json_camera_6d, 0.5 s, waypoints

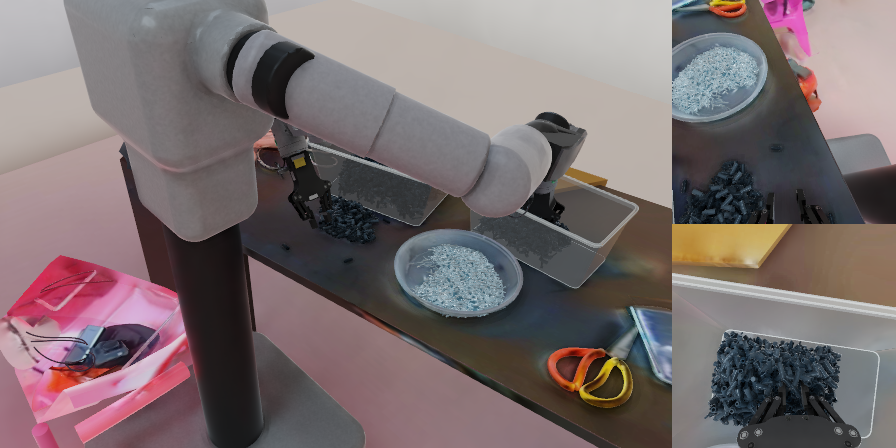R 408 -4 1183, 23 55 80, 80 37 -48, 17. L -32 -10 1175, 34 93 13, -81 36 -47, 27. Camera 767, 0 -80 -61
{"right": {"position": [0.408, -0.004, 1.183], "rotation": [0.556, -0.750, 0.358, 0.800, 0.366, -0.476], "gripper": 0.017}, "left": {"position": [-0.032, -0.010, 1.175], "rotation": [0.483, -0.055, -0.874, -0.806, 0.362, -0.469], "gripper": 0.027}}

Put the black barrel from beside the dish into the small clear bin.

{"right": {"position": [0.401, -0.074, 1.120], "rotation": [0.495, -0.789, 0.365, 0.842, 0.331, -0.426], "gripper": 0.017}, "left": {"position": [-0.118, -0.077, 1.231], "rotation": [0.514, -0.188, -0.837, -0.732, 0.414, -0.542], "gripper": 0.027}}
